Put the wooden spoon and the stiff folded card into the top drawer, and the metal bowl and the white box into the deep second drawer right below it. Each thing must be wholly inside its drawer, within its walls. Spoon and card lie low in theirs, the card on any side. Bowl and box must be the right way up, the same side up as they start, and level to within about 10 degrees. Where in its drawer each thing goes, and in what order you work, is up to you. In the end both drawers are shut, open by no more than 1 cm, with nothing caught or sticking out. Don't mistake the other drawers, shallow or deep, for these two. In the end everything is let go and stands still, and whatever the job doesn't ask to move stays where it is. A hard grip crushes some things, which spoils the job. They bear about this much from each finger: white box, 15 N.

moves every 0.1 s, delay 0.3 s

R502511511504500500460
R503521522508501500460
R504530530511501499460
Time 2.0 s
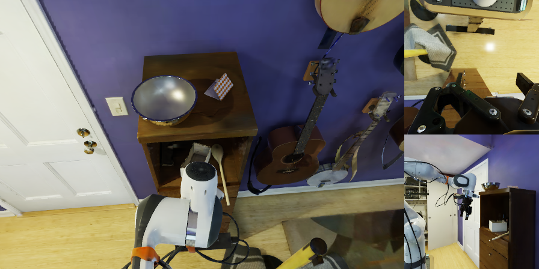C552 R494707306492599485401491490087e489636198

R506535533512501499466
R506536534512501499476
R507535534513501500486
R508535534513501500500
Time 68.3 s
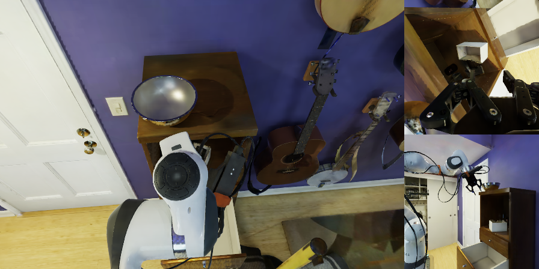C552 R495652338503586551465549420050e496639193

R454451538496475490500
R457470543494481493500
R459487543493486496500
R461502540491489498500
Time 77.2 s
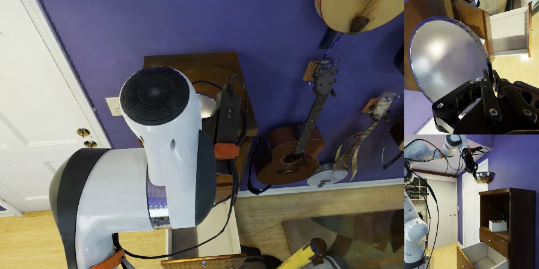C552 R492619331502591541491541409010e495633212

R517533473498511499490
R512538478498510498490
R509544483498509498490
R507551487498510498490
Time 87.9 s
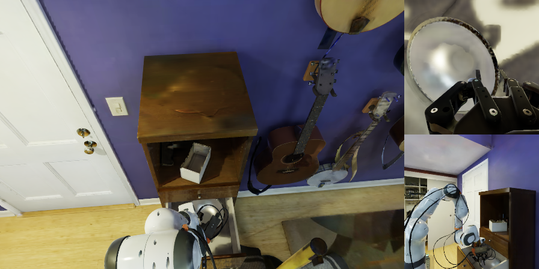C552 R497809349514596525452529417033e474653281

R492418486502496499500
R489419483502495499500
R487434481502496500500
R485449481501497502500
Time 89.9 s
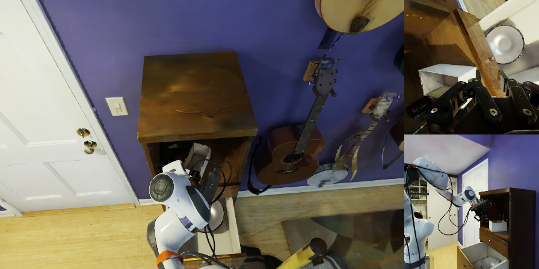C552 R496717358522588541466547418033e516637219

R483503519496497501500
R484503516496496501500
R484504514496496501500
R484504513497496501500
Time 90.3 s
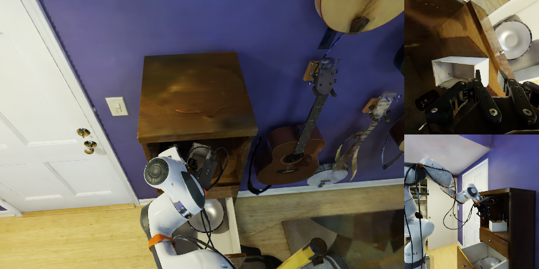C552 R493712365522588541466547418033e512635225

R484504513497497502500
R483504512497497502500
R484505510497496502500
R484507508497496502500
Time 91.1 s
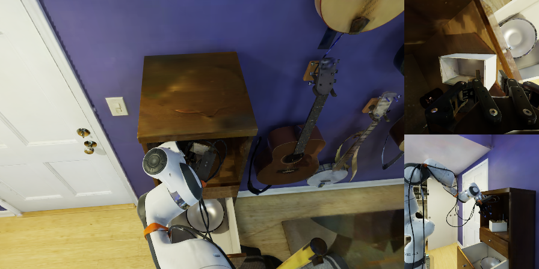C552 R493710370523588541467547418033e508634229

R487507504497497501500
R491505504
R496502503
R500501502
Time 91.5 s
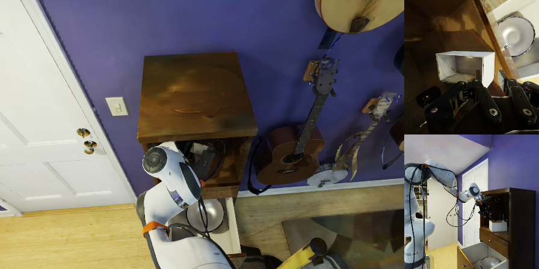C552 R490711370521589540468544416033e507634230

hold
hold
hold
hold
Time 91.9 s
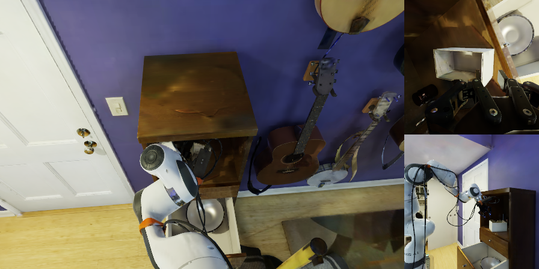C552 R489712371521590538469543415033e505633232

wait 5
R499510504
R498518509
R499524513
R499521511
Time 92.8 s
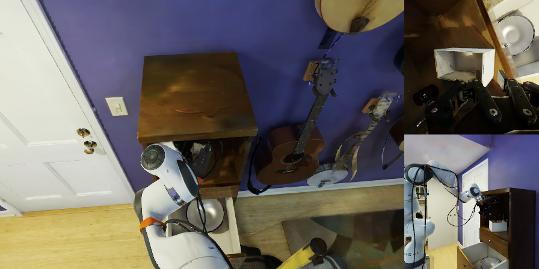C552 R489712371521590539469544416033e505633232

R500520511
R500518510
R501516509
R502515508
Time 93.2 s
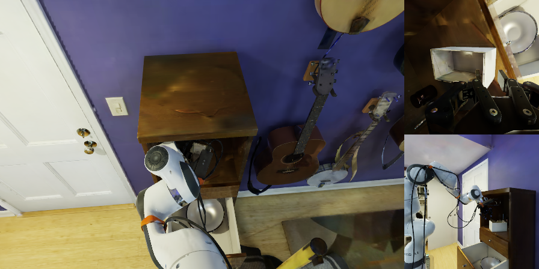C552 R489716374519590539468543416033e503633235

R501514507
R501513506
R501513506
R501513506
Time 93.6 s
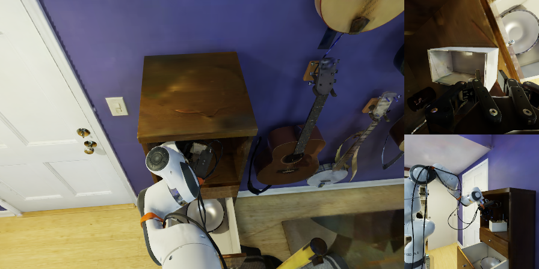C552 R489720376519590539468543416033e499633237

R500511504
R499508503
R499506502
R499505501
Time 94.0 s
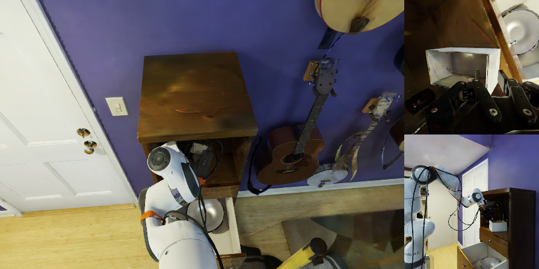C552 R490723377519590539468544416033e497633239

R499504501
R499504501
R499503501
R499503501
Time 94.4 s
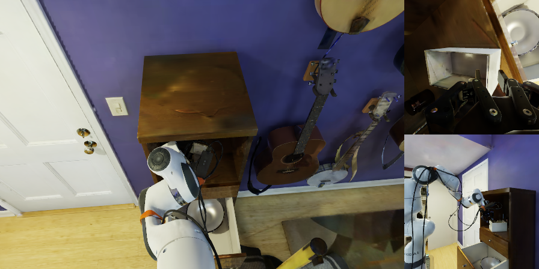C552 R490724378520590539468544416033e496633240

hold
hold
hold
hold
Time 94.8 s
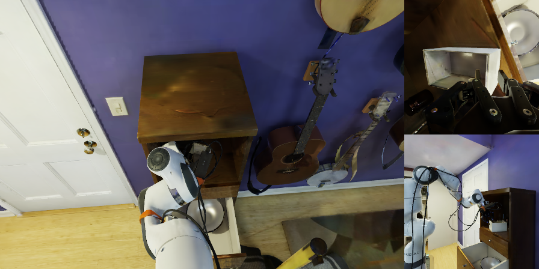C552 R490725378520590539469543415033e495633240

hold
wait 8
R500499499500499500479
R500499498500499500479
R499499497502500500483
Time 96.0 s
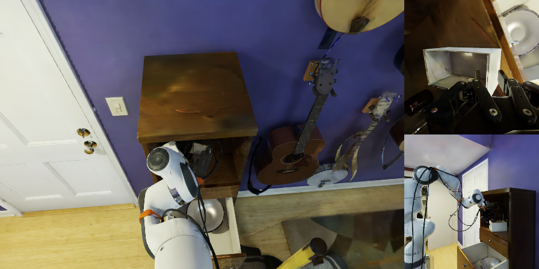C552 R490725378520590539469544416033e495633241

R499499496503500500493
R499498494505500499500
R499497492506500499500
R498493490506501499500
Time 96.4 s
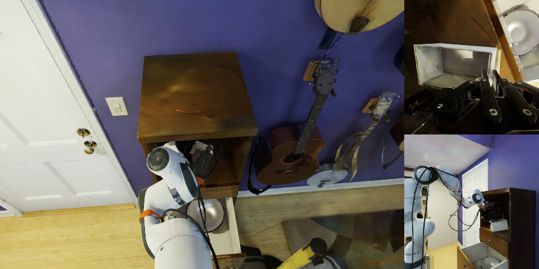C552 R489725378520590539469544415012e495633241

R497490488505501500500
R497486486504501500500
R497483484503501501500
R499487485
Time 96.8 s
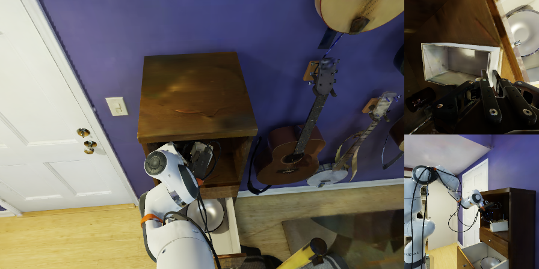C552 R489723378522588542471547417012e496633239

R501492487
R503496489
R504499490
R504500490501503498500
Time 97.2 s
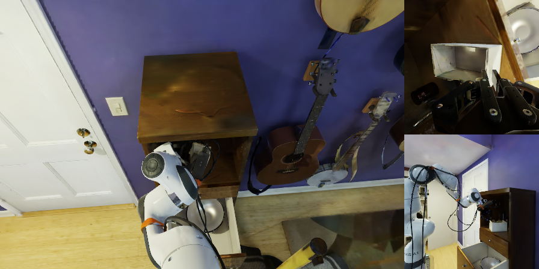C552 R487719377520587545472549418012e500633236

R504500491501503498500
R502500492
R502499495
R501499497
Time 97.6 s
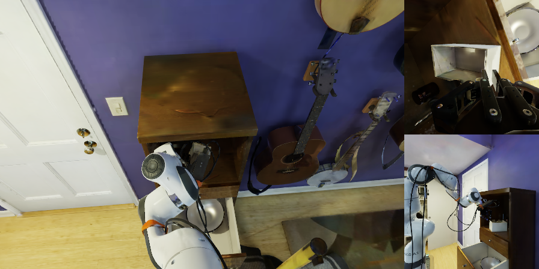C552 R488719376521587545471549418012e501633235

hold
hold
hold
hold
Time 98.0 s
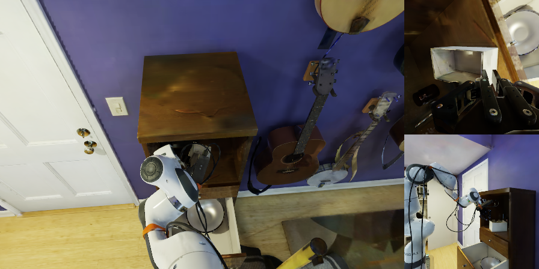C552 R488719374522586545470550419012e502633234

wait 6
R500501501500500500520
R500501501500500500520
R500501501500500500517
R500501501500500500508
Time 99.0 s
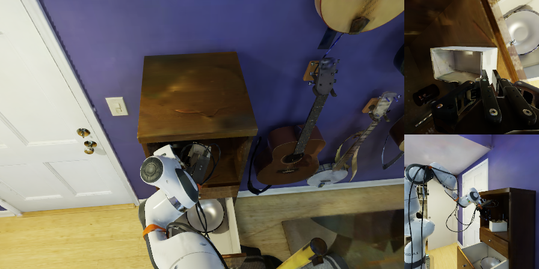C552 R488719374522586545470550419014e502633233

hold
hold
hold
hold
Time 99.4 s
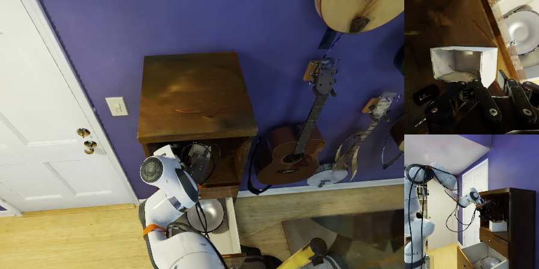C552 R488719374522586545470550419033e502633234

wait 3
R501504505498500501500
R502508507497500501500
R502510509496499502500
R501510511496498501500
R500508512497498501500
R499507512497498501500
R499507511497498501500
R499506511497497501500
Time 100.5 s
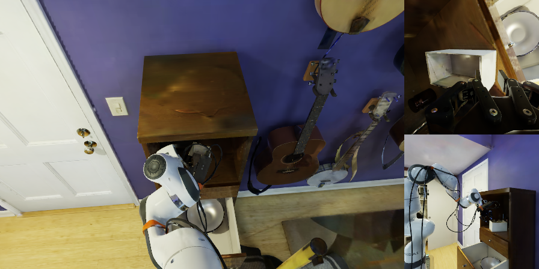C552 R490722374522588542468547418033e500633236

R499504509498497501500
R498501508
R497500506
R497499505
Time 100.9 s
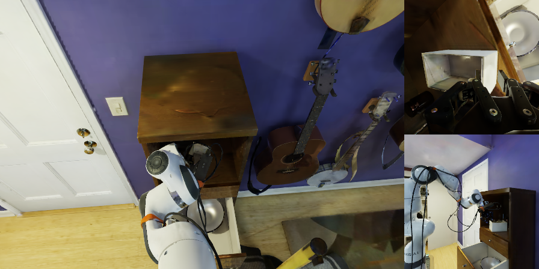C552 R490725376521589539468544417033e496632239

R497499504
R497498503
R498498503
R499499502
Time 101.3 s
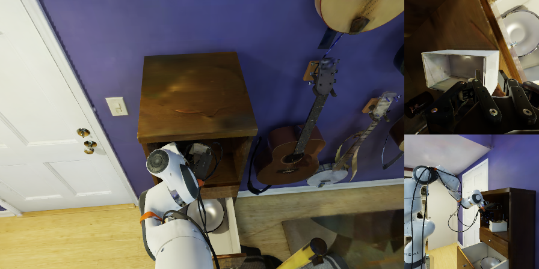C552 R490725377521590539468544416033e495632240

hold
hold
hold
hold
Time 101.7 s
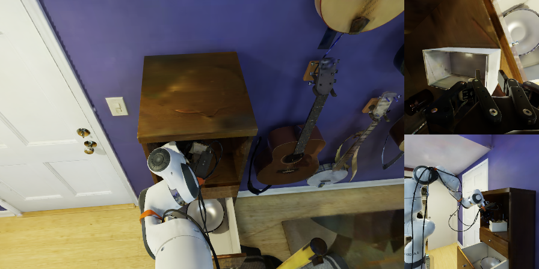C552 R490725378520590539469544415033e495633241

R500500500500500500478
R500500500500500500478
R500499500501500500481
R500498501501500500491
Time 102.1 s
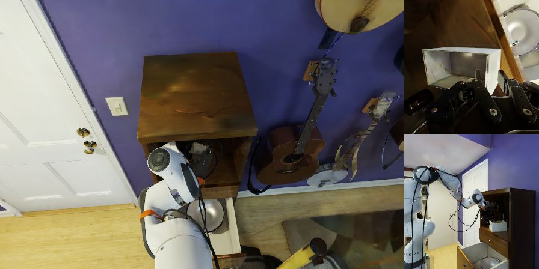C552 R490725378520590539469544415031e494633241

R501497502502500499500
R502496502
R502493503502501499500
R503489503503501498500
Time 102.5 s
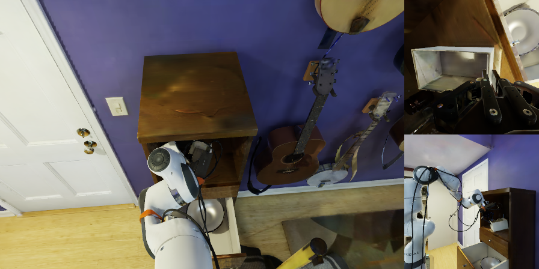C552 R489725378520590540470544416010e494633241

R502485499502501498500
R500481494
R500484492
R501487491
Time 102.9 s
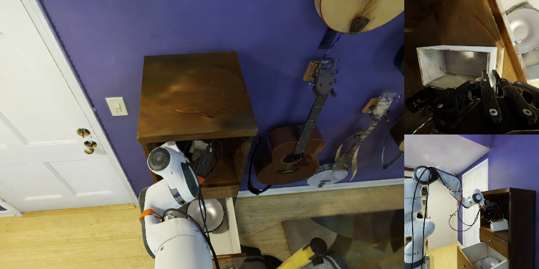C552 R489723379519589541470545416011e495633241

R503491491
R505493492
R504494492
R504494492
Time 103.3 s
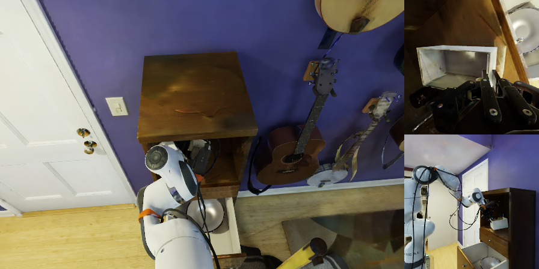C552 R488721380520589542471546416011e495632240

R503495493
R502497494
R501500496
R500502497
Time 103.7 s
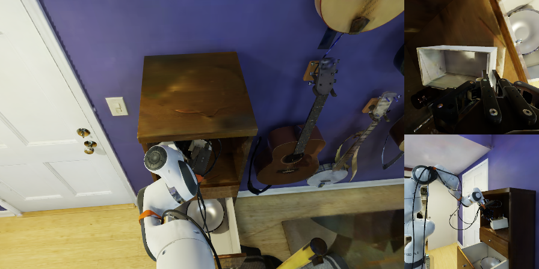C552 R489719379521588542470546417011e496632239

R499503498
R499503499
R499502501
hold
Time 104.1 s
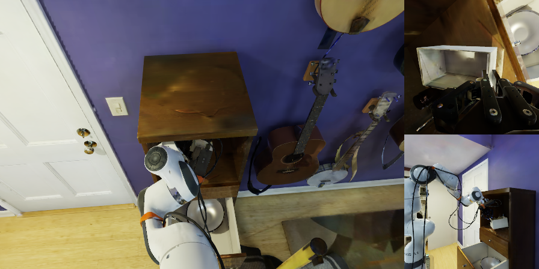C552 R490718378521588542469547417011e498632238

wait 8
R502499487500505501500
R503499472498510501500
R505498457497514502500
R504497447496516503500
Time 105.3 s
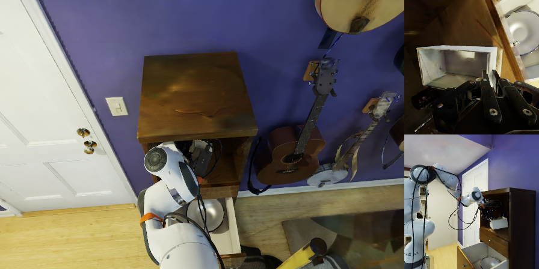C552 R490719377521588541469546417011e499632237

R505495442496516504500
R505494440496516504500
R506495439496516504500
R506496439496517504500
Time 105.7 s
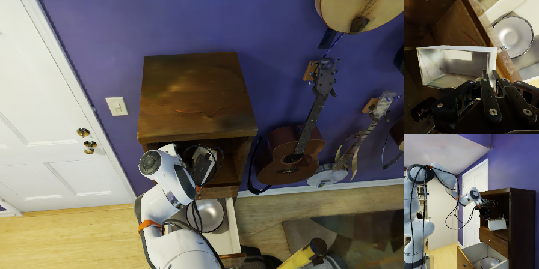C552 R491719368527590535457544421011e501633233

R506497440497517503500
R506503442497519503500
R506510442497521503500
R504510456497516503500
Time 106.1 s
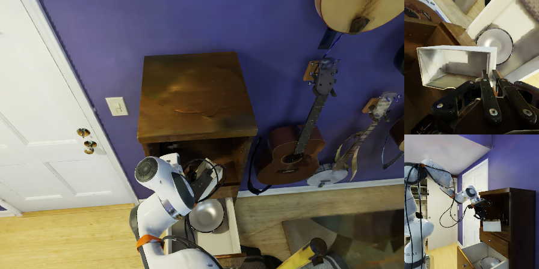C552 R492718353529592526443539428011e508634224

R504518462497518503500
R503525466498521503500
R503535470498525503500
R502542473498526502500
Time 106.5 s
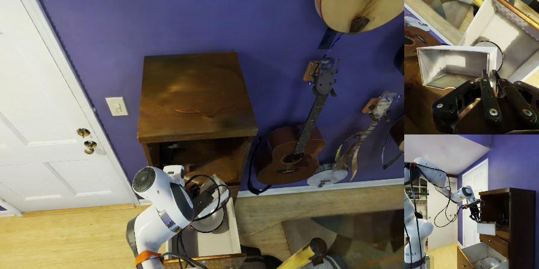C552 R494720340532593519430537439011e511635217

R502546479498527502500
R502550484498527501500
R500537491498520501500
R501539493498517501500
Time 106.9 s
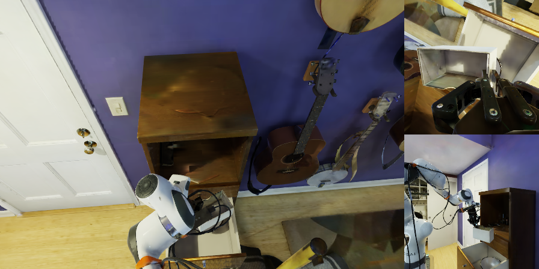C552 R496729333534593511417535457011e510635216

R501541493499517502500
R502544492499517503500
R503549492498514503500
R503551493498511504500
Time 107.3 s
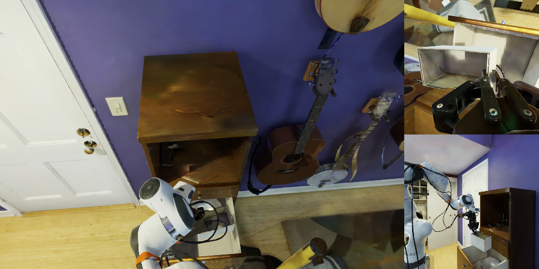C552 R497742330535593503409535477011e504633223

R503551494498509504500
R504551494498506504500
R504552494498504504500
R504550494498503504500
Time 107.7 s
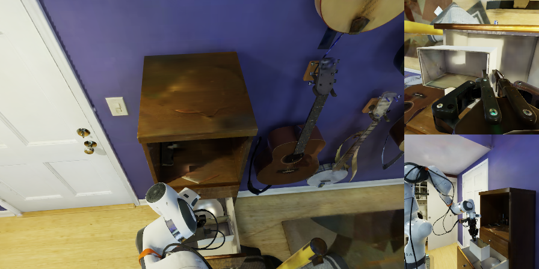C552 R498754328533594499407533486011e499632229

R504551495498503504500
R505551496499502504500
R505549496498501503500
R506550497
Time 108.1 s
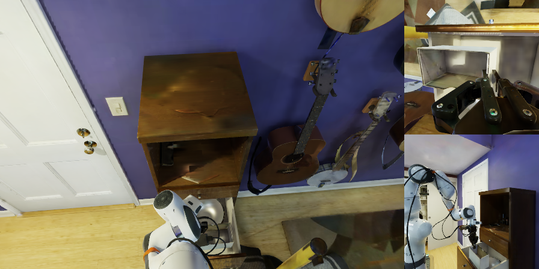C552 R499768327530595498405530489011e493632237

R505550498
R506546499
R506544499
R505540500
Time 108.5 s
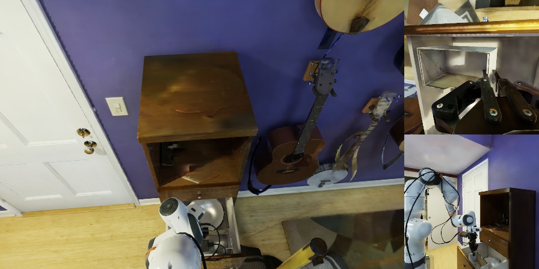C552 R499784326527596497404527491011e484635250

R504535501
R504530502
R504523503
R503519503
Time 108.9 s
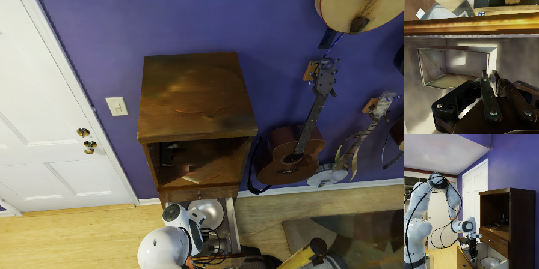C552 R500794325527596496404527491011e477639260

R502515503
R502513503
R502512503
R502512503
